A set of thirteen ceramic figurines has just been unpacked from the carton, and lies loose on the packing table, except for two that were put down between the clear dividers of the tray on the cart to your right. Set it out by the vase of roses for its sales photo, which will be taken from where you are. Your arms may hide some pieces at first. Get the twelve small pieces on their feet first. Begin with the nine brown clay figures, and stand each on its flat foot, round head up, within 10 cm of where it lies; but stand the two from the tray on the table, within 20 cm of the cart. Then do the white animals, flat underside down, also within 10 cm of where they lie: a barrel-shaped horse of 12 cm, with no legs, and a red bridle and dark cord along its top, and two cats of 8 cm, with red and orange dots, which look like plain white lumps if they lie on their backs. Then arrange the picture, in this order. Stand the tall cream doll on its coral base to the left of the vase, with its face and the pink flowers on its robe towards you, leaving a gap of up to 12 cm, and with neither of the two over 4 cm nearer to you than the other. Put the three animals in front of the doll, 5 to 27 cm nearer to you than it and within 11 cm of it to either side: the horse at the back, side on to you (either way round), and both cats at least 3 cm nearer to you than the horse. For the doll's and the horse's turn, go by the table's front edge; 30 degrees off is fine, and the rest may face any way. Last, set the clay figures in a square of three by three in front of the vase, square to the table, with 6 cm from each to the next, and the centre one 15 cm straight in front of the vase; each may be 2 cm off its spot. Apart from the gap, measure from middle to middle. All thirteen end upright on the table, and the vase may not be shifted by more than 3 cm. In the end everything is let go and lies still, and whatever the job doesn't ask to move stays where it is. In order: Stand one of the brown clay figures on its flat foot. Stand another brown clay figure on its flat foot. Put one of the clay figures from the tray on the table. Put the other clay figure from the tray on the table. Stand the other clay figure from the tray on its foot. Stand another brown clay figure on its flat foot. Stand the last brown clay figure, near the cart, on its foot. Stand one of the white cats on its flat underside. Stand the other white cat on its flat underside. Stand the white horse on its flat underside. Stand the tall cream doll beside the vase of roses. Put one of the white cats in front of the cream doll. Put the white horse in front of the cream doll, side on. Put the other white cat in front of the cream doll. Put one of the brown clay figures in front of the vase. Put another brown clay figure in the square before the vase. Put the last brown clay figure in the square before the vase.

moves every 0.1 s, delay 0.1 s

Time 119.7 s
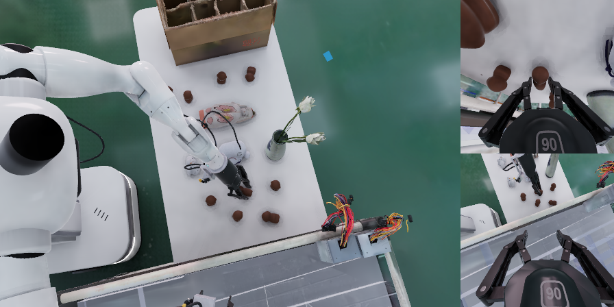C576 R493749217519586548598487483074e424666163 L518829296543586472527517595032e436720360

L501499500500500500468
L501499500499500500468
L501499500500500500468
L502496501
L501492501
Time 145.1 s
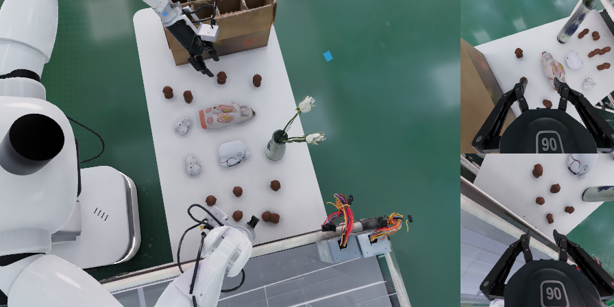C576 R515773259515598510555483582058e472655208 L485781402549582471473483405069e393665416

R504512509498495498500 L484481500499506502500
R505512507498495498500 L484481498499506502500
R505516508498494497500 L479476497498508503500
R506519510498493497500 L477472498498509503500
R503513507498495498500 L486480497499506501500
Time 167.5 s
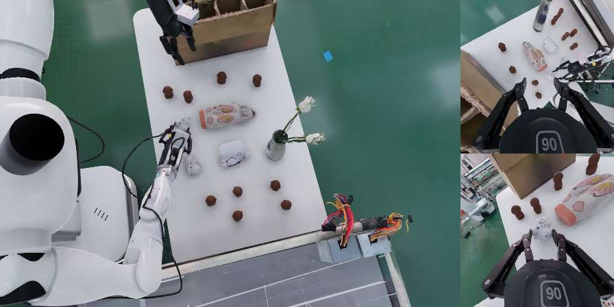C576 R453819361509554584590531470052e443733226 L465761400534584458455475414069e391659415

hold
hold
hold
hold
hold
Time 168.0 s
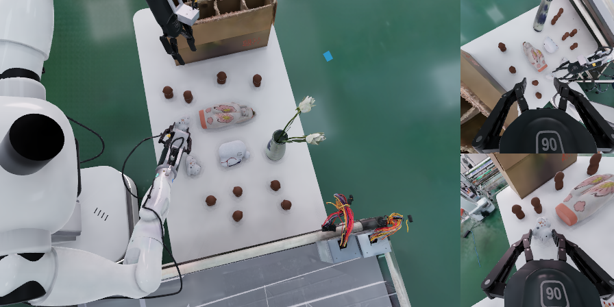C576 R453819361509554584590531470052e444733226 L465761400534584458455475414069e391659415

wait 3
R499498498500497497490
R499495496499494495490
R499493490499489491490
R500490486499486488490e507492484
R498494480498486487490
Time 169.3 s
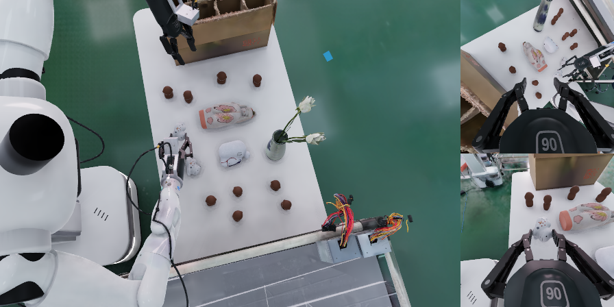C576 R451814349496556583599494508052e447728216 L465761400534584458455475414069e391659415

R498500491499487486490
R496502492499487486490
R497504494500488487490
R496504495500487486490
R495504496500489487490
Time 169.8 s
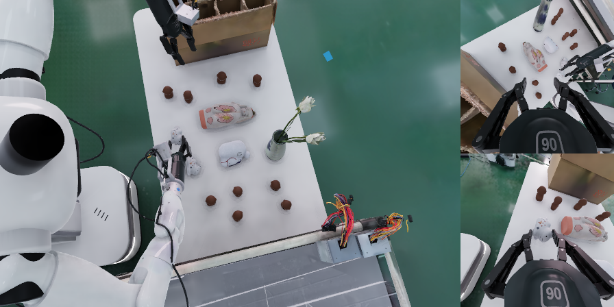C576 R450816345493559581590468531052e447727214 L465761400534584458455475414069e391659415

R494503498500488486490
R495502498501487486490
R495501499501487485490
R495499499501489487490
R494497500502488486490
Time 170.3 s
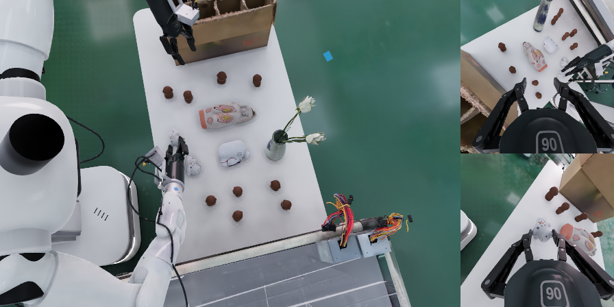C576 R447817344491560580569446549052e446728214 L465761400534584458455475414069e391659415

R496497500502488485490
R495497499502488486490
R495497500503488486490
R496497501503489486490
R495499502502489486490
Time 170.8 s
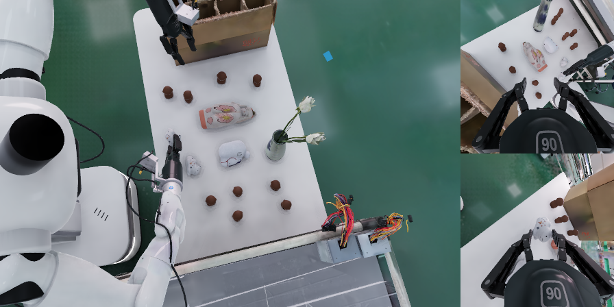C576 R446816344489559580540429558052e446728214 L465761400534584458455475414069e391659415

R495498504502488486490
R496498507503488486490
R497499508502488486490
R496502509501488487490
R496503511501486486490
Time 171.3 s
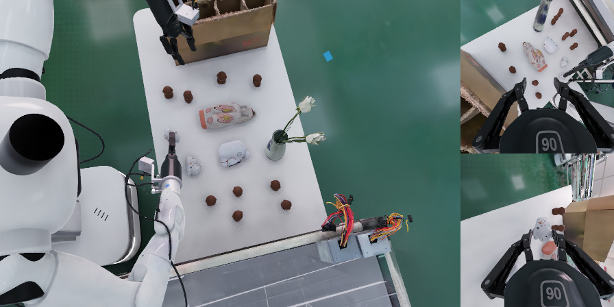C576 R444816347487559579506420560052e446729217 L465761400534584458455475414069e391659415

R497504511501487487490
R498504511501487487490
R499507508501491491490
R499508505500495495490
R497508502500497498490
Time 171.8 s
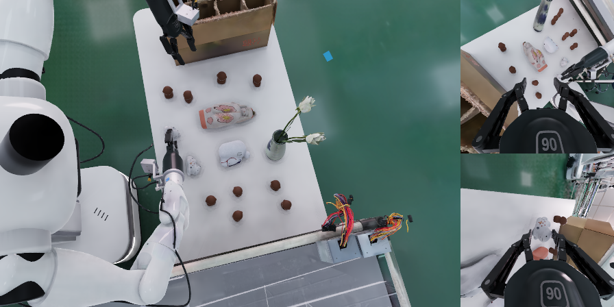C576 R444820351485562577479422558052e447730223 L465761400534584458455475414069e391659415

R497507502500496497490
R498505501
R498504502
R499506501
R498506500
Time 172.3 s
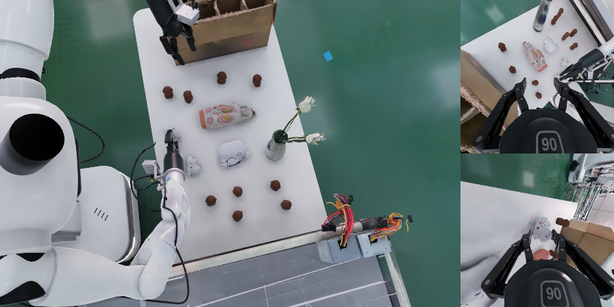C576 R444823351484562577475422558052e446731226 L465761400534584458455475414069e391659415

R497503501
R497501500
R498501499
R498501499
R498501499
R498501499
R498501499
R498501499
R499501499
hold
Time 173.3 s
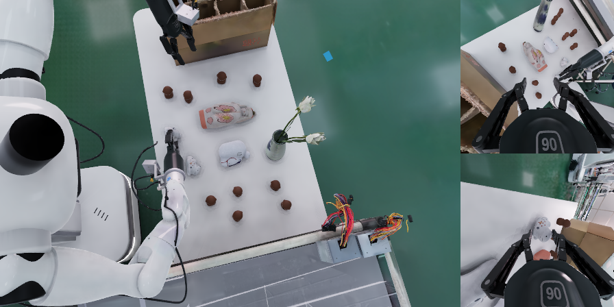C576 R444824352484562577475422557052e445732226 L465761400534584458455475414069e391659415

hold
hold
R500501499500500500514 L501505494500499504525
R500501499500500500513 L503510489501497509525
R502492490500500500511 L505517481502495514518
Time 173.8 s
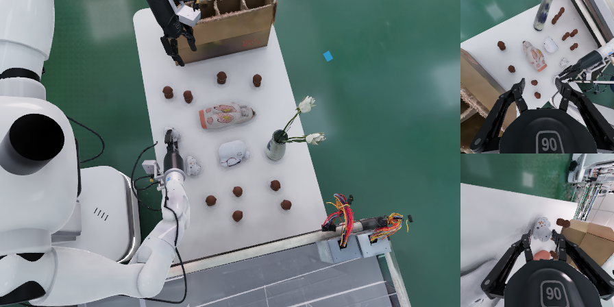C576 R443824351483562576475422558061e446731224 L466763398530586459460472413090e395658414

R506481482 L506521476503494516500
R511479474499503503500 L505522475504495515500
R513479470498505507500 L504522476504495514500
R510485479499503505500 L502515484503497509500
R512486480498505506500 L502515482503497508500
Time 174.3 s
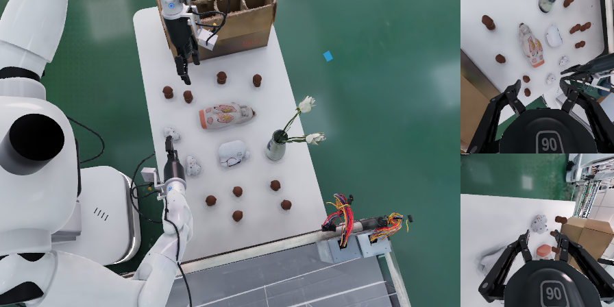C576 R446816340482562576484422560063e449725214 L469773386512593465477469408094e413654409

R513482478497507509500 L502520478503493511500
R518481473496508509500 L503523472504494512500
R519483473496508509500 L503523472504494511500
R519483473496507508500 L502522472504494509500
R519482474496508509500 L501523472504493509500
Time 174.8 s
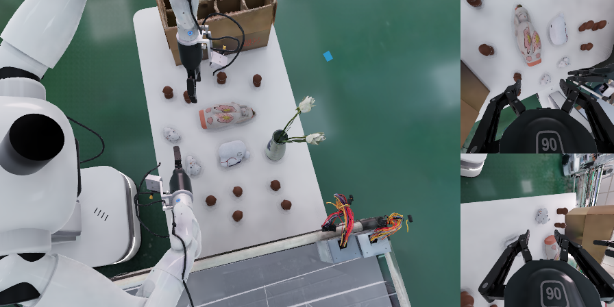C576 R453808327481565574506426567063e453717205 L470783374499596472497472404094e429654400

R520481475496508508500 L500522472503494509500
R519482474496508507500 L500522472504494508500
R519482474496508507500 L500522472504493507500
R518482473496508507500 L499522471504494507500e523515476
R518482474496508507500 L498521472504493507500
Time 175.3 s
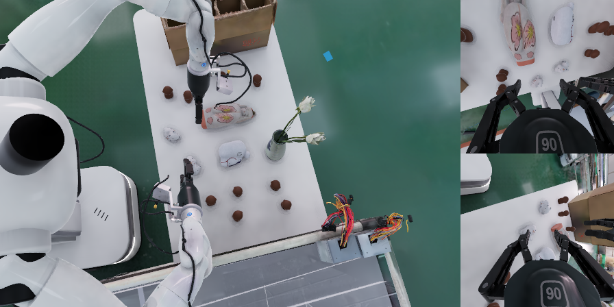C576 R461801313482568571527434570063e456708197 L470795360488597478514479403094e443658387

R518482474496509507500 L499520470503494506500
R518481474496509507500 L498520470503493505500
R517481473496509506500 L497521471504493505500
R517481473496509506500 L496521471504493504500
R515482473497509506500e495487486 L497520471503493504500
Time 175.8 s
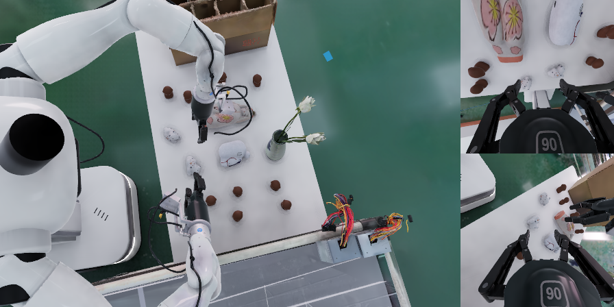C576 R469792299484572568546445569063e456698190 L470805345482597482530488405094e453666374

R515482473497509506500e494487486 L495520471503493504500
R516482472496510506500 L494520470504493504500
R516481472496510505500 L495519470504493503500
R514481472497510505500 L496519470504493503500e506521475
R511481472497510505500 L496517473504494503500e504521478
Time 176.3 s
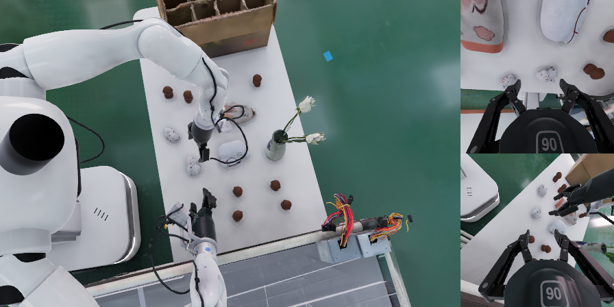C576 R476784285487575565564456563063e453690183 L467815330478596485544496410094e458674362

R513481472497510505500 L495514475503496502500
R512481472497510504500 L497508486
R512482472497511504500 L499503496
R510481471497511504500
R510481471497511504500
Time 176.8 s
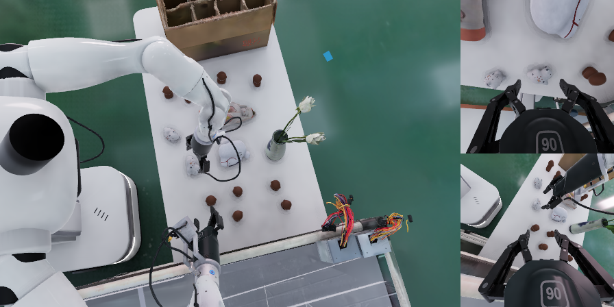C576 R482776270493578562579466552063e448683177 L466818324477596487547500412094e458680357

R510481471497511504500 Le498506504
R509481472497511504500 Le497507505
R509482471498511503500
R509482470498511503500
R509482470498512504500
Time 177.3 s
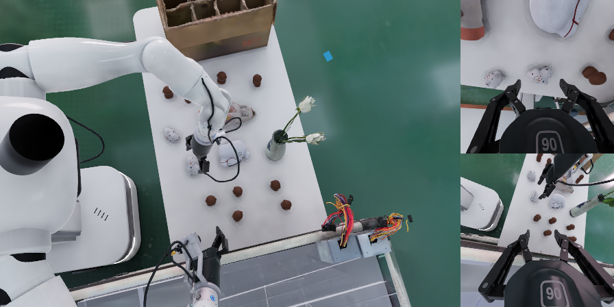C576 R485768255498581559590476536063e442677171 L466818324476596487547500412094e458682358

R510481471498512503500
R509481470498512502500
R509482469498512502500
R508483469498513502500 Le497507505
R508483470499513502500 Le497508505
